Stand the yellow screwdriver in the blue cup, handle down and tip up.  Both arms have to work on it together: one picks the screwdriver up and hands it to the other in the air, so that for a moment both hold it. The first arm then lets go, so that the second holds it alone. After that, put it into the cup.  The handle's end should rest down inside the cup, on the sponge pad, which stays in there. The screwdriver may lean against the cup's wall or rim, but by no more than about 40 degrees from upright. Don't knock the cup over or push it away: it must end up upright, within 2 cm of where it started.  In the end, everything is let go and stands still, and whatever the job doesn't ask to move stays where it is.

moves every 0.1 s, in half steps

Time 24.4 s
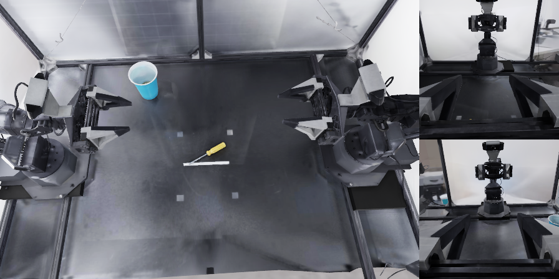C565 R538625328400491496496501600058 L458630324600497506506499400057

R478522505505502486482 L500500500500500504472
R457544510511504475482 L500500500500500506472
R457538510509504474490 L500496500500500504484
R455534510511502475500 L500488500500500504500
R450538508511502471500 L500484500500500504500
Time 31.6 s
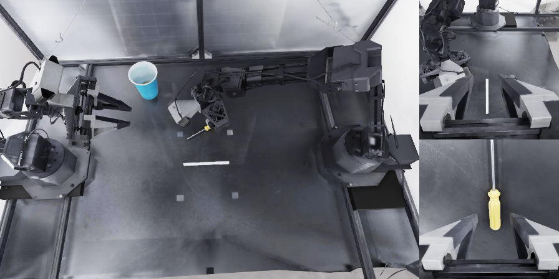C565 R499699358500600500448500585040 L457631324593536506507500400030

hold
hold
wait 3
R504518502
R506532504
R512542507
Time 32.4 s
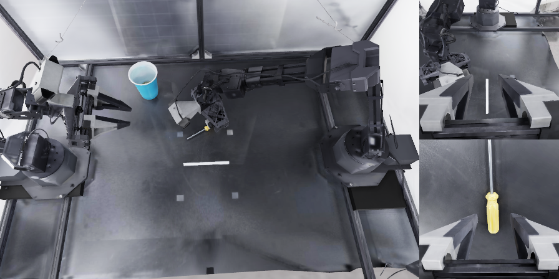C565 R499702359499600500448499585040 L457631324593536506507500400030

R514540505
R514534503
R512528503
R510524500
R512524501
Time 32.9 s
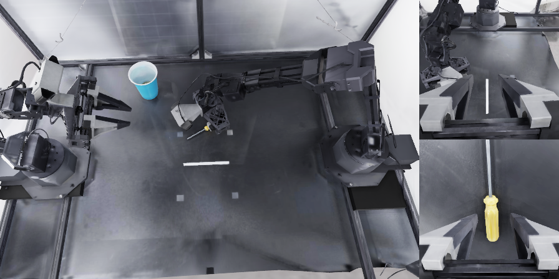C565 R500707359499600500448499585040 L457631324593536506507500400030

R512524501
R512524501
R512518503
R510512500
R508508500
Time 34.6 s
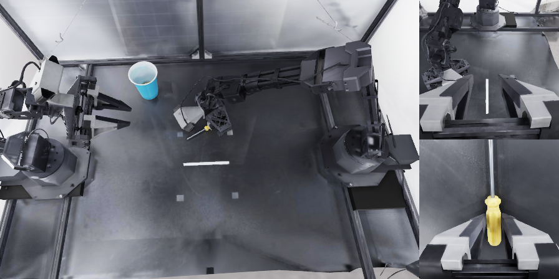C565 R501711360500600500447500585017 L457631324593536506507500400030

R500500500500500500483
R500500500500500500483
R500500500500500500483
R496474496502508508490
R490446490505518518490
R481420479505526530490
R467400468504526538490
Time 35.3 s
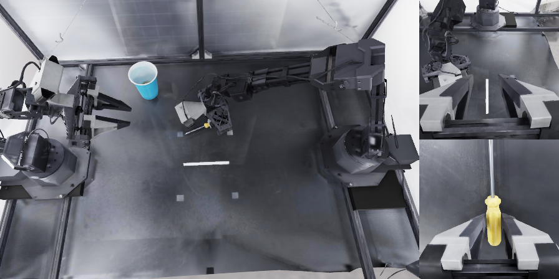C565 R501704359491600502459494591017 L457631324593536506507500400030

R460394452502524542490
R455390440500522542490
R449382431496520544490
R445378427492518544490
R444378423490516544490
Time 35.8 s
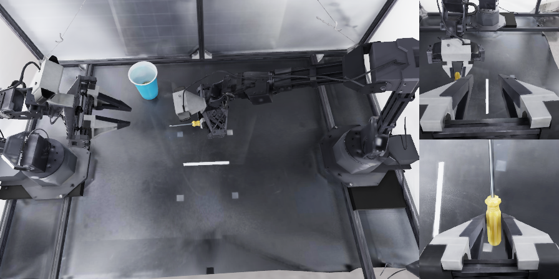C565 R492683347464593504479487597017 L457631324593536506507500400030

R442376421488516541490
R440374419484514541490
R436368419484512541490
R436366421482510541490
R436366419480510539490
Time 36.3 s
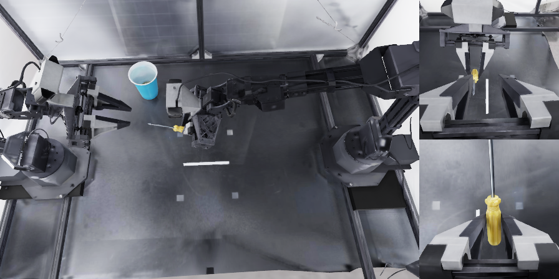C565 R481665333445584500492495600017 L457631324593536506507500400030

R457400444487504529490
R478434467493500520490
R489456487497500512490
R490460494498500510490
R490464496498500510490
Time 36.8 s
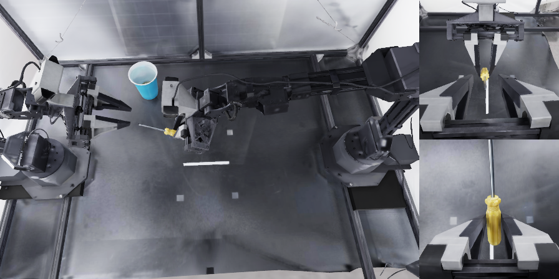C565 R477656327438578497495499600017 L457631324593536506507500400030

R492462496500500510490
R494470496500500508490
R496482496
R496492496
R498496498
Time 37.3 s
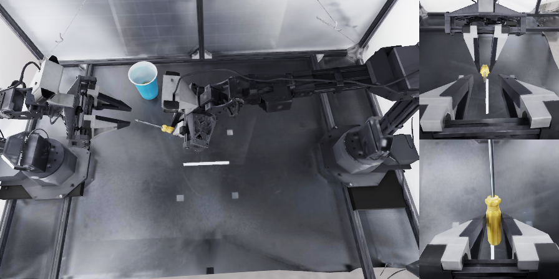C565 R476652327435576497495500600017 L457631324593536506507500400030

hold
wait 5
L512512503
L520518501
L522524503
L518530503
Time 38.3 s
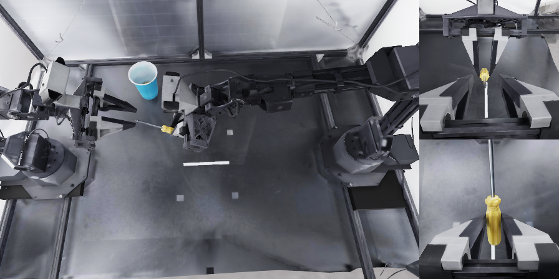C565 R476652326435576497495500600017 L461632324594535506506500400030

L514528503
L512528505
L510526504
L510526504
L510526506
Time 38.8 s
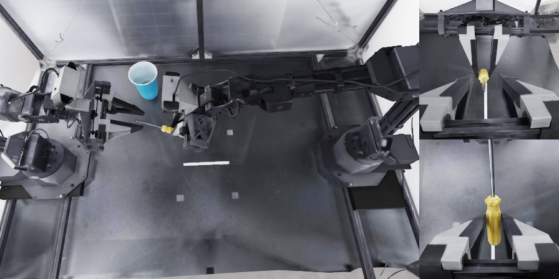C565 R476652326435576497495500600017 L464635324594535505506500400030

L506522506
L502516506
L498514506
L496514506
L496512506
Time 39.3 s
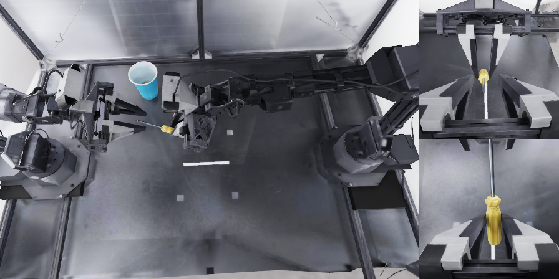C565 R476652326435576497495500600017 L465636324594535505506500400030

L496512506
L496508506
L498504504
hold
hold
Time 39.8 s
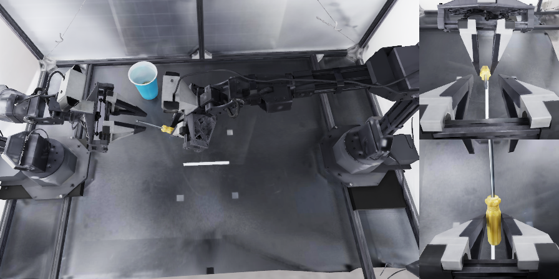C565 R476652326435576497495500600017 L464637324593536506506500400030

hold
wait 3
L500500500500500500470
L500500500500500500470
L500500500500500500484
hold
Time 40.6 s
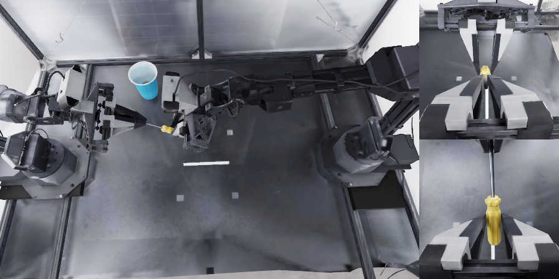C565 R476652326435576497495500600017 L464637325593536506506500400003

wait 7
R500500498500500500523
R500502500500500500523
R500502500500500500518
hold
hold
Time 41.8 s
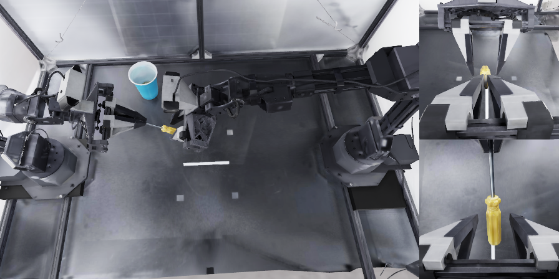C565 R476652326435576497495500600039 L464637325593536506506500400003

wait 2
R522480501 L493498522497492512497
R546462500 L486496545497484524497
R544468502 L483490569497476526497
R532486502 L482488579497472522497
R518504499 L489490560499480514497
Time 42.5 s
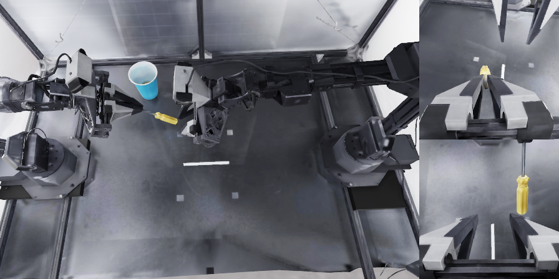C565 R482645327433574497495500600039 L460639336584551518521499402003

R516508501 L487492559499480512497
R516506501 L485492565498476510497
R514508501 L487490563498478508497
R514506501 L485492567498476508497
R516508501 L481494571498474510497
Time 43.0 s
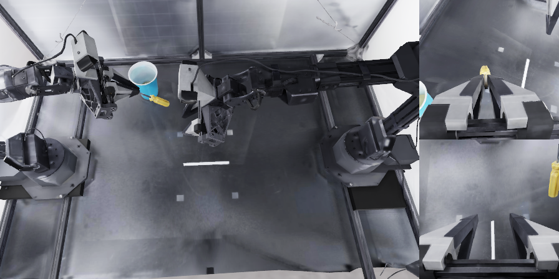C565 R484644327433574497495500600039 L456641350575559530538500407003

R516508501 L481492565498478508497
R516508501 L479494569496476508497
R516510501 L478494573496474508497
R514510501 L481494565496476508497
R514510501 L477494567496476508497
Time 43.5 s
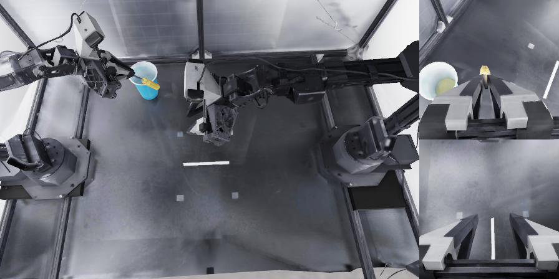C565 R487643327433574497495500600039 L451643365563566541554500416003

R516510501 L475496571496476508497
R516514501 L475496571496476508497
R516512501 L473496569494476508497
R514512501 L475496563494480508497
R512514501 L477496559494482506497
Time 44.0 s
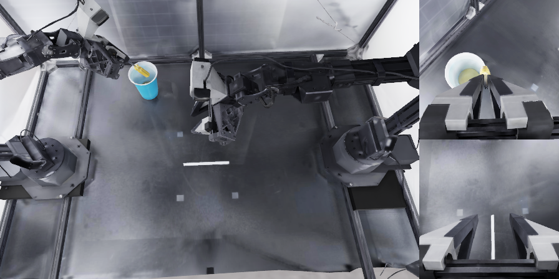C565 R489642327433574497495500600039 L444646379550573546569499427003

R510516500 L482492547496486504497
R510514500 L486496537496488504497
R510516500 L493494528496492504497
R508514500 L493494524496494504497
R508516500 L493494522498494504497
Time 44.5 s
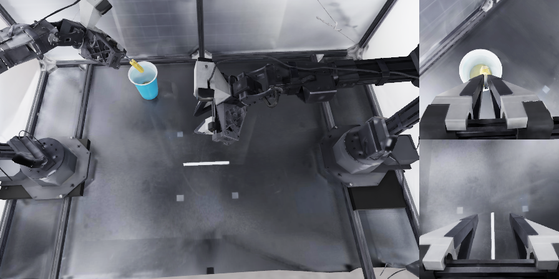C565 R491642327433574497495500600039 L441649385543578546574499433003

R506516500 L495490520498496504497
R506516500 L497490518498496502497
R504516500 L495490516498496502497
R504514500 L495490516498496502497
R504514500 L497488512
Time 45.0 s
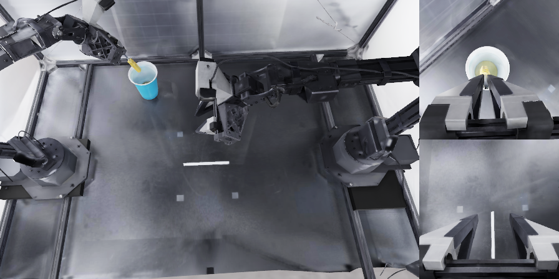C565 R492642327433574497495500600039 L439651389538581544577499436003

R504516500 L502484510
R502516500 L504482506
R502516500 L504484504
R500514500 L502482502
R500512500 L502482502
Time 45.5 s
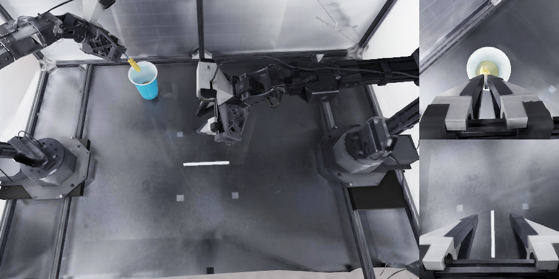C565 R492643327434575497495500600039 L439650390537582544577499436003

R500508500 L502486502
R500508500 L502490502
R498508500 L500492500
R498508500 L500494500
R500504500
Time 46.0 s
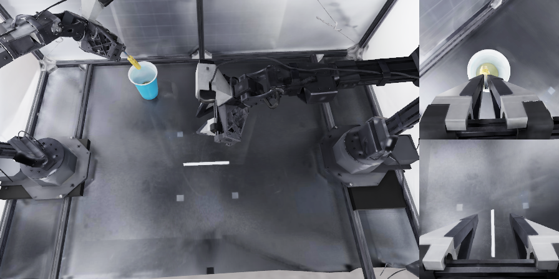C565 R492644327434575497495500600039 L439649390538581545577499436003

hold
hold
L504528496
L510560494500502500497
L512574491
L511588488496504502497
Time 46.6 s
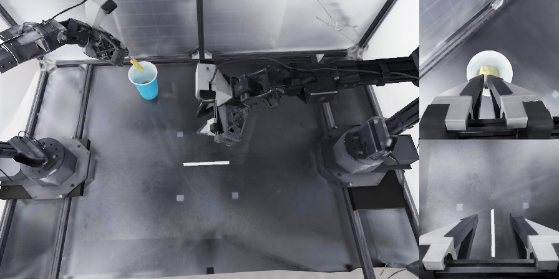C565 R492644327434575497495500600039 L440655391539579547577500436003

L509590486496504502497
L505588488
L505564488
L503556486496504504497
L503554486496504504497
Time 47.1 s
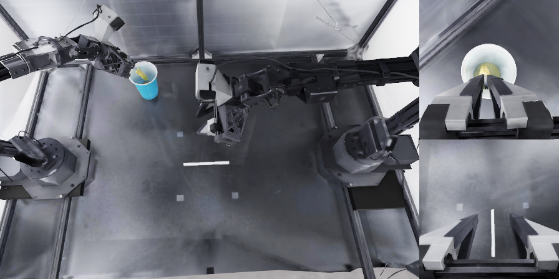C565 R492644327434575497495500600039 L441665391540579547577500436003

L503554486
L501550486
L501544486
L501542486
L501540486
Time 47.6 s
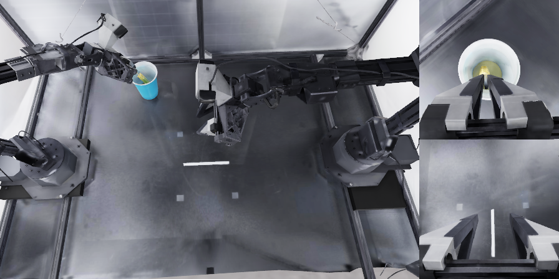C565 R492644327434575497495500600039 L441672391539579546576500435003

L503538484
L501538486
L501534484
L499526486
L499522486
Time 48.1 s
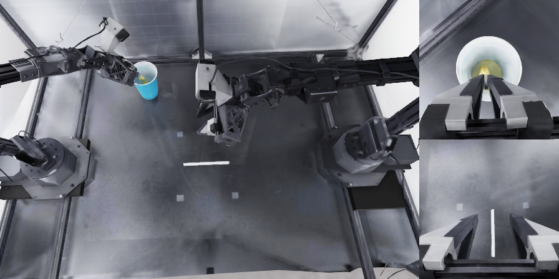C565 R492644327434575497495500600039 L441675391540579546576500435003

L499522486
L499522486
L499520486
L501514488
L500510492
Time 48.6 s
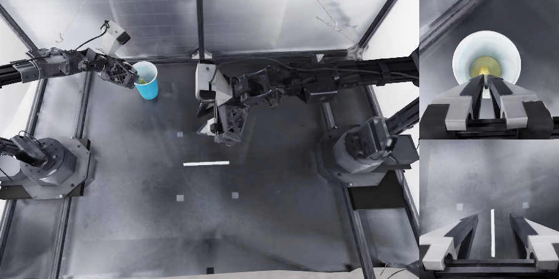C565 R492644327434575497495500600039 L441677389539580545576500435003

L500506496
hold
hold
hold
hold
L500500500500500500522
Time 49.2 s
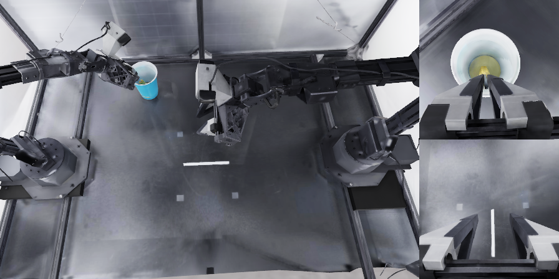C565 R492644327434575497495500600039 L441677389539581545575500434006

L500500500500500500522
L500500500500500500516
hold
hold
hold
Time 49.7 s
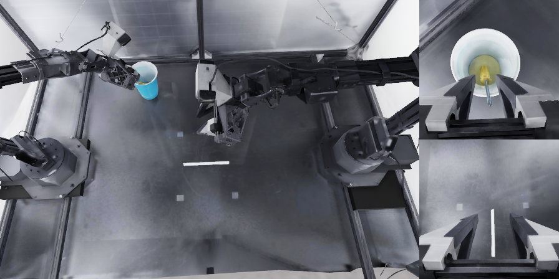C565 R492644327434575497495500600039 L441677389539581545575500434024

hold
L491456488
L479412475
L470380461
L466370454
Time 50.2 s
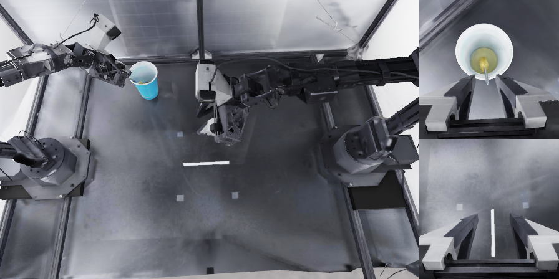C565 R492644327434575497495500600039 L436665383538582543575500434024

L477412471
L490452490
L502478502
L504482506
L504482506
